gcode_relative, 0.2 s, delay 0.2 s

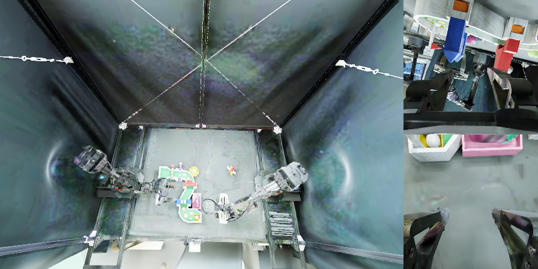R -147 -105 73, 8 36 -93, 100 -5 7, 50. L -78 146 125, -7 -94 -34, 97 0 -22, 55. Camera -234 9 1226, 45 -1 -90, 2 -100 2

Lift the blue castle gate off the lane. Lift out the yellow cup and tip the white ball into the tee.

T1 G91 G1 X-4.9 Y7.7 Z4.1 A-2.7 B-3.8 C6.4 S49.9
T2 G91 G1 X-14.2 Y3.0 Z-15.6 A-0.5 B-4.9 C0.6 S54.4
